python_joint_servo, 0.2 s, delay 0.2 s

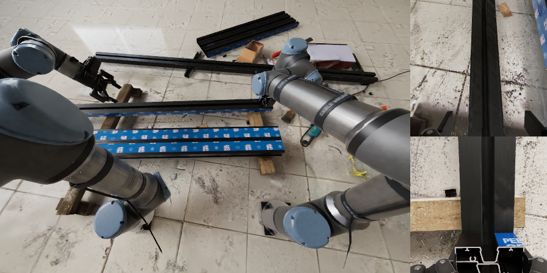R joints -74 -107 -101 -62 90 -78, 583 -303 120, 0 0 -100, 100 7 0, 70. L joints -51 -103 -92 -93 67 128, 534 455 217, 3 -48 -88, -100 -7 0, 87. Camera 78 -1 758, 40 3 -91, 3 -100 -2
right.servo_j([-1.296, -1.868, -1.770, -1.077, 1.572, -1.367])
right.gripper.move(0.070)
left.servo_j([-0.890, -1.795, -1.608, -1.615, 1.167, 2.242])
left.gripper.move(0.087)

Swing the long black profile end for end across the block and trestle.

right.servo_j([-1.295, -1.872, -1.775, -1.073, 1.571, -1.366])
right.gripper.move(0.030)
left.servo_j([-0.890, -1.791, -1.602, -1.623, 1.168, 2.242])
